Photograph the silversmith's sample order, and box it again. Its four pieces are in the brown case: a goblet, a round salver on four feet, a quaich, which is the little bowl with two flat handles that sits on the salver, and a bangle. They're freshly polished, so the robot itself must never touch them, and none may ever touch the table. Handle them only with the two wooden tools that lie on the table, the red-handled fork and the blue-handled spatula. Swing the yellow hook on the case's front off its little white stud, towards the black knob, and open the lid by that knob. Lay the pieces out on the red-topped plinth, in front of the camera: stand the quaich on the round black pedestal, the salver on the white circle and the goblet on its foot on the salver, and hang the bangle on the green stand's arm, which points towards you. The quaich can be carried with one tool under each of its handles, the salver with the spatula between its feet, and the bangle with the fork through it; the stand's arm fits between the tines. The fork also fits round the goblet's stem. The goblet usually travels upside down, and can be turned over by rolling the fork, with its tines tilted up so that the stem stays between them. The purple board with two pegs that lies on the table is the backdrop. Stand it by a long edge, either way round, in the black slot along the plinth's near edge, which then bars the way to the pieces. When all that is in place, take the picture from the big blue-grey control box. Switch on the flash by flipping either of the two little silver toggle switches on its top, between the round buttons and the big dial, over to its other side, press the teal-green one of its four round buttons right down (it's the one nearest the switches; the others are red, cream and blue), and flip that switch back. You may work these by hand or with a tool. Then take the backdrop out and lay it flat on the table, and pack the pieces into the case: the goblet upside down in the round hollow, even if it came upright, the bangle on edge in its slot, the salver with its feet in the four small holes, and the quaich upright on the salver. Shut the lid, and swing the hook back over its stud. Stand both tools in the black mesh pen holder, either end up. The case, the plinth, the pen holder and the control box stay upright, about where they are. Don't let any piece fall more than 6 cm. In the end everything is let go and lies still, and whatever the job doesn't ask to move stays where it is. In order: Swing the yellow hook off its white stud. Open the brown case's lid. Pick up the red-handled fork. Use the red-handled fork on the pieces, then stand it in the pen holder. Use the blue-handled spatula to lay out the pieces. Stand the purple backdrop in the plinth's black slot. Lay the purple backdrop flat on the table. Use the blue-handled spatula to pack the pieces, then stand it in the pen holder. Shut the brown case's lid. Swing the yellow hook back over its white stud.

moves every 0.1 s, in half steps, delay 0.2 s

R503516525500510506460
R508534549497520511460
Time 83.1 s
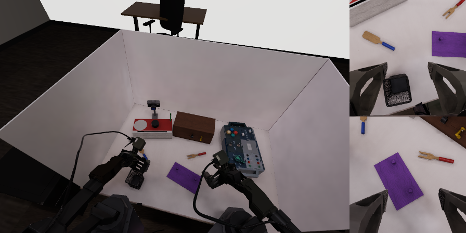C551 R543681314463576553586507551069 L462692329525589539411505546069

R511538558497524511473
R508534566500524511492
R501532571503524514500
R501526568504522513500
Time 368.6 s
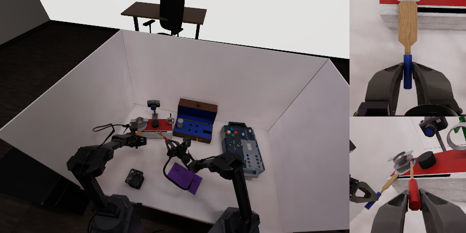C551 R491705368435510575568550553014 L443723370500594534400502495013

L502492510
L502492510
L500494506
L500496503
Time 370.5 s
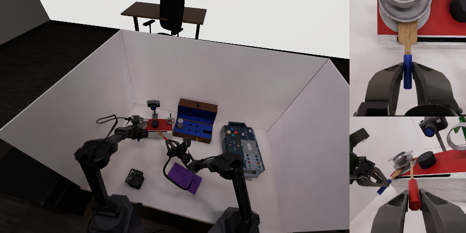C551 R491705368435510575568550553014 L444722383500593536400502496013

L493502518
L493502518
L493504516
L493502516
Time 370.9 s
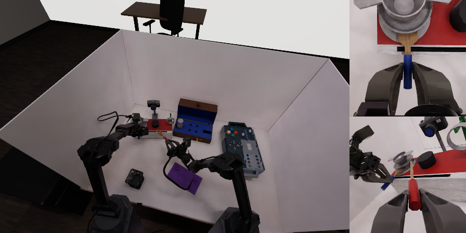C551 R491705368435510575568550553014 L444722388500593536400502496013

L493502516
L492502509
L492500506
L494502500
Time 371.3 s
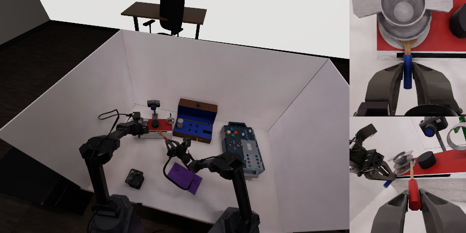C551 R491705368435510575568550553014 L444722390500594535400502496013

L492502500
L493502502
L493502499
L496500501
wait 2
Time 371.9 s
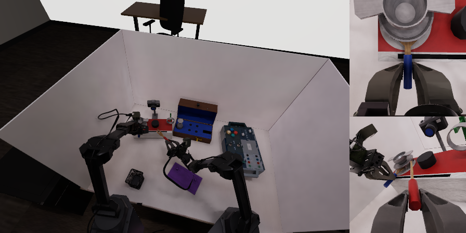C551 R491705368435510575568550553014 L443722390500594535400502496013

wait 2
L500496500
L500494497
L499488499
L497482497
L496468501
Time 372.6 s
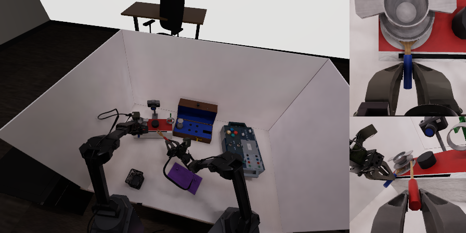C551 R491705368435510575568550553014 L443722390500594535400502496013

L497456503506500500490
L499448507508500500490
L501448504507500498490
L503458506506500500490
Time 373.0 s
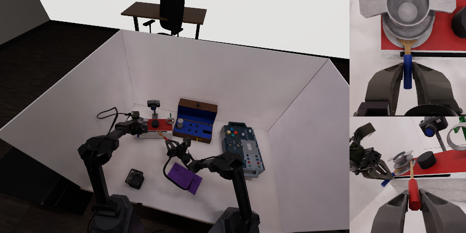C551 R491705368435510575568550553014 L442719390500594534400501495013

L500470506
L502476507
L503476508506500500490
L502476507506500500490
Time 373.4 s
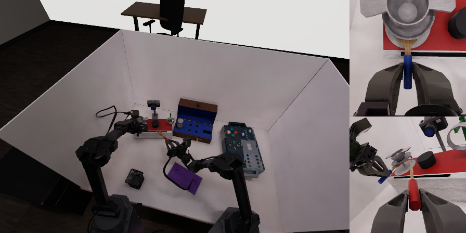C551 R491705368435510575568550553014 L442717389500594534400501496013

L502476507507500498490
L503482506
L501490504
hold
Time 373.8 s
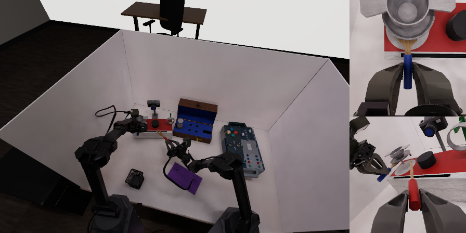C551 R491705368435510575568550553014 L442714390500593537400502496013

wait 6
L500502497
hold
R528494494500506494490 L504504482
R558488486498510490490 L509506464
R578482483498514487490 L515508453500498500490
R558484492498510493490 L514506466
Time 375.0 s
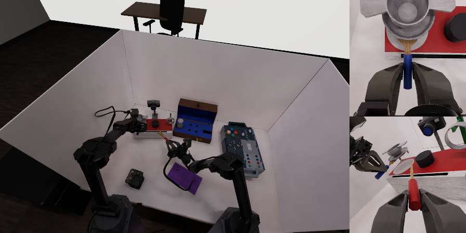C551 R493705367436512576570549552014 L442714389500593538400502495013

R556488488498510493490 L516506466
R565488479497510492490 L516508457
R575484478496510490490 L516506454
R580484478496510490490 L518506450
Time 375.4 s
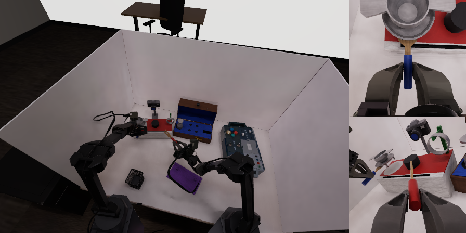C551 R504702364441515580576546547014 L443714383500592538400502494013

R582488476496508490490 L520508447497500500490
R579492476496506493490 L519508449
R577496478494506494490 L523510444
R580498478493504496490 L526512442
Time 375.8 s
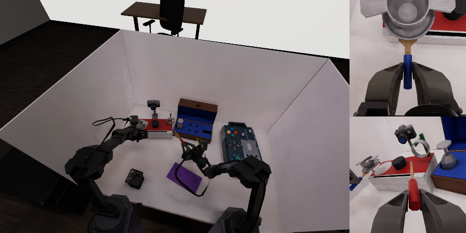C551 R519698360447520582581542541014 L445713375499592538400502492013

R577500478493504496490 L529512442
R579500479493504499490 L535512447
R579504476490502499490 L540514450
R579504479490502499490 L543514455494504503490
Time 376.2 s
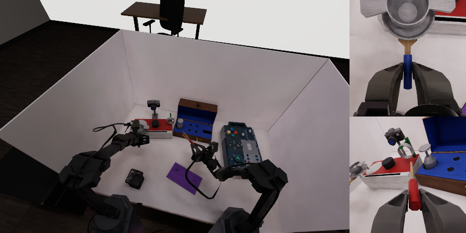C551 R533696357450523583582542538014 L449713366499592539400503492013

R580508480490502499490 L550514468496504504490
R579510479490502499490 L553516477493506504490
R577512480490502499490 L555518484494508503490
R577510480491504497490 L555516489496506504490
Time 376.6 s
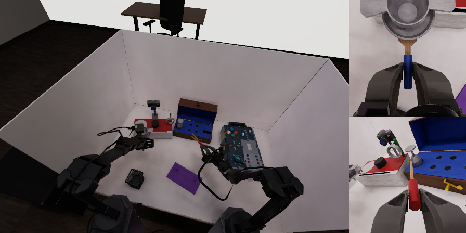C551 R545696354451526583583543536014 L456713362499592539400503492013

R579508479491504497490 L558516492496506504490
R576510479491504497490 L558518492496506504490
R578508483491504497490 L556518493496506504490
R579506487493504496490 L555518495496506504490
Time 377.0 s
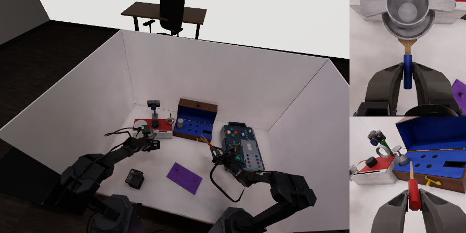C551 R561695351454529584584543532014 L466713360500592539400502495013

R580504489494504494490 L555518492496506504490
R585502487496502490490 L561518492496506504490
R582502482493500487490 L565518493496506504490
R568504482494500489490 L554516493496506504490
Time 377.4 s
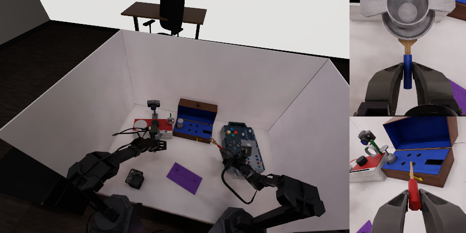C551 R573695349456532584586541530013 L474714360501592539400502497013

R541502492496500493490 L561516492496508504490
R516506498 L571516493496508504490
R504504504 L582516490497508506490
R504504504 L586518489497508506490
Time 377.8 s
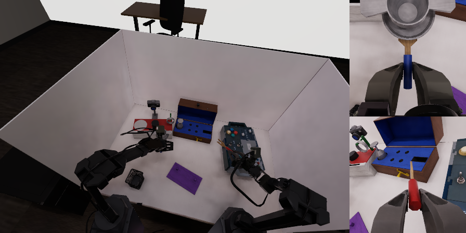C551 R582695346457537583588537529014 L486714360502592538400502500013

R504504504 L585518490497508506490
R506504506 L583516492499508504490
R503506503 L583516492499508504490
R503506503 L583514492499508504490
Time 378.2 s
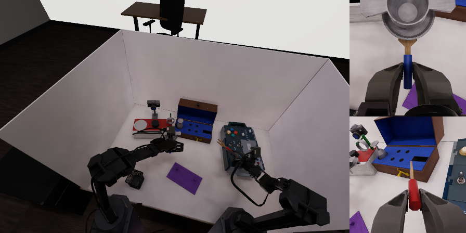C551 R583695346457537583588537529014 L501714359503592538400501504013

R501504501 L582516490497508506490
L582514493497506503490
L578516503497506503490
L575516514499506504490
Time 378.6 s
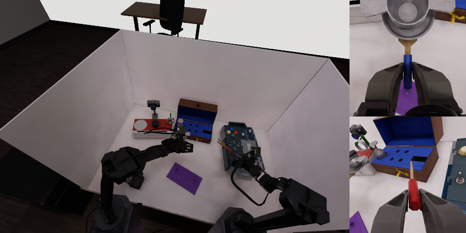C551 R583695346457537583588537529014 L515714358504592538400501508013

L566518536499508504490
L559518551499508501490
L542518560499506501490
L528518566
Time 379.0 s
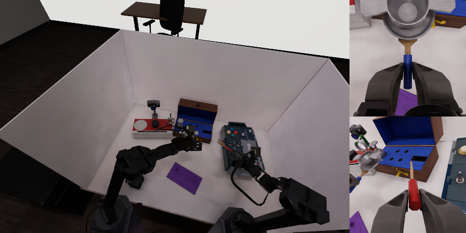C551 R583695346457537583588537529014 L527715364506592538401501513013

L517516566500502503490
L514514558
L510512535
L512512528499504501490
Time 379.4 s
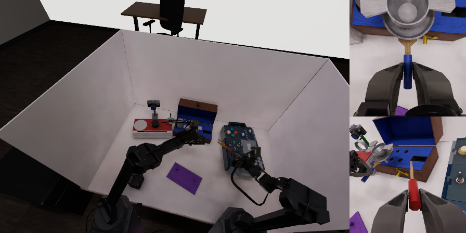C551 R583695347457537583588537529014 L532716375507592538401501514013

L515512528
L513512529
L509510525501502501490
L507510515
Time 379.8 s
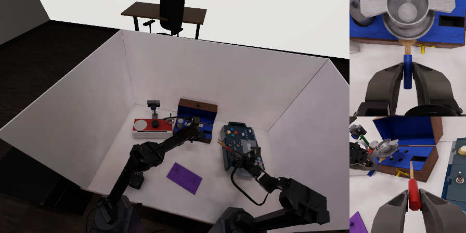C551 R583695347457537583588537529014 L534717380508592537401502516013

L507510513
L507514513
L506516514
L504516515500500500490
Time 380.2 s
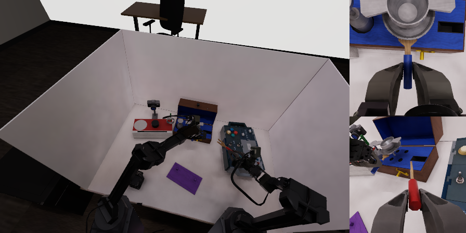C551 R583695347457537583588537529014 L535718383508592538401502516013

L504516513
L504510510
L504506504
L503508503
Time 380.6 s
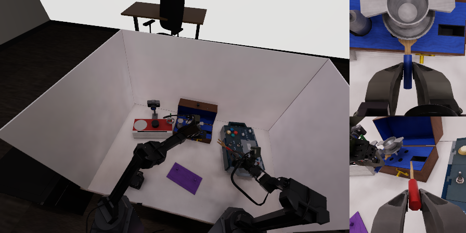C551 R583695347457537583588537529014 L536719384509592538401503516013

L501508501
L501508501
L500506500
hold
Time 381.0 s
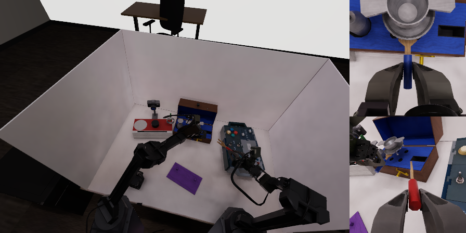C551 R583695347457537583588537529014 L536720385509592538401503516013

hold
hold
hold
hold
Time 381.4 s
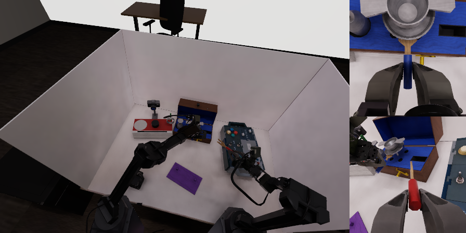C551 R583695347457537583588537529014 L536720385508592538401502516013

hold
L500506500
L497512503499502501490
L497512500
L496512501
L499514501499502501490
L496514501
L494514503
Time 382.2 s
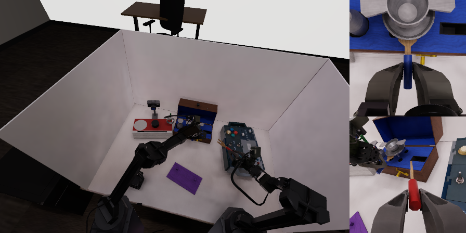C551 R583695347457537583588537529014 L536722385508592538402501518013

L493512504
L496510504
L493506504
L493506502
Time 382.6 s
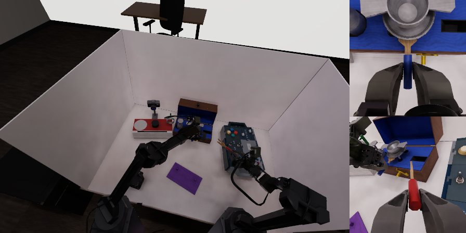C551 R583695347457537583588537529014 L536724385508593537402501519013

L496506501
L496504501
L494504503
L496502501
L496504499
L497504497
L499504496
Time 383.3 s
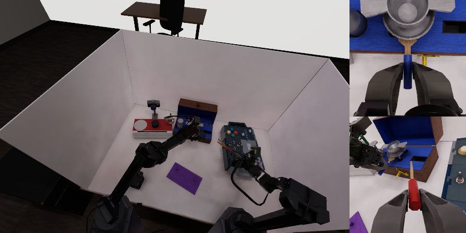C551 R583695347457537583588537529014 L535724385508592537402501519013

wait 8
L496502501
L493500507
L492500506
L494498506
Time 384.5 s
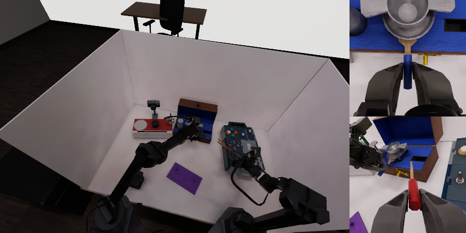C551 R583695347457537583588537529014 L535725385508593537402501518013

L500496503
L503496500
hold
L503496500
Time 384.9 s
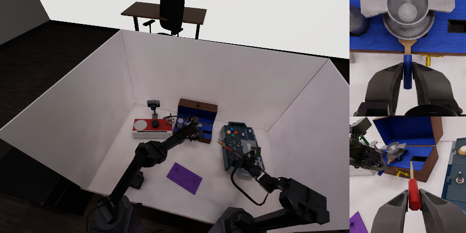C551 R583695347457537583588537529014 L534726386507593537402501518013

L504494501
L503496500
L503494500
L500494503
hold
L503496500
hold
L501496501
L501502501
L501510501
L500512500
L500516500
L499520499
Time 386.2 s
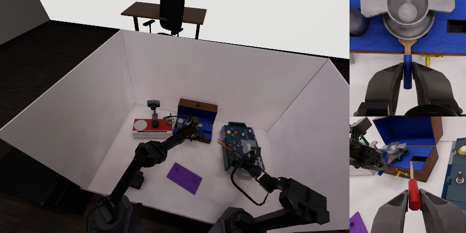C551 R583695347457537583588537529014 L534725386508593537402501518013

L496520499
L496522496
L493520496
L494522494
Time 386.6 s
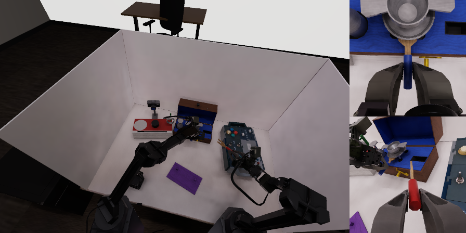C551 R583695347457537583588537529014 L535725386509592538402502519013

L496522496
L493522496
L494516497
L497510497
L497510497
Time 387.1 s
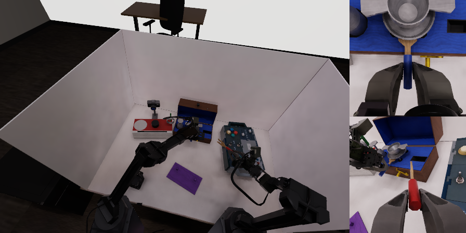C551 R583695347457537583588537529014 L534727386508592538402501519013

L497508500
hold
hold
hold
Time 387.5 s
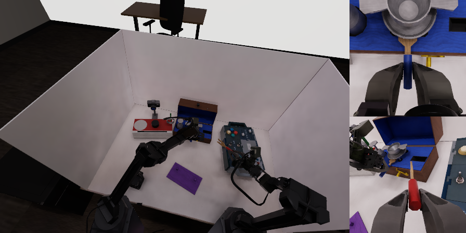C551 R583695347457537583588537529014 L534728386508593537402501519013

hold
L501492501
L503484503
L503486494501500499490
L510484487504500496490
L507486482
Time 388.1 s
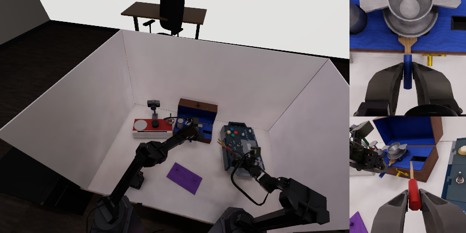C551 R583695347457537583588537529014 L533728385507593536402500518013

L507480476
L505480474
L507478476
L508478480
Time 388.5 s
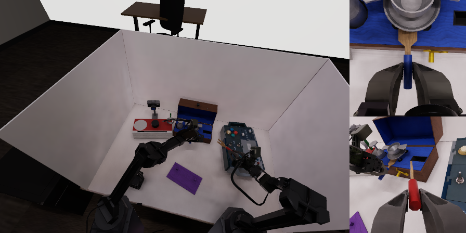C551 R583695347457537583588537529014 L533729383507592537402501517013

L508482483
L505486483501502499490
L504488482
L503490483500502500490
